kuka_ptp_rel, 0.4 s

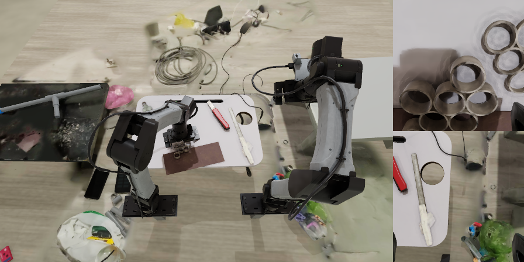R joints -12 77 98 -84 -6 -12, 278 -270 311, 47 0 -88, 2 -100 1, 98. L joints -25 99 59 -51 0 -40, 259 107 31, -1 0 -100, 25 -97 0, 98. Camera -158 33 848, 50 1 -86, -2 -100 -2

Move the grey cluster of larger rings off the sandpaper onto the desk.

L: PTP_REL {A1 -0.03, A2 0.64, A3 -0.99, A4 1.63, A5 0.00, A6 -0.03}
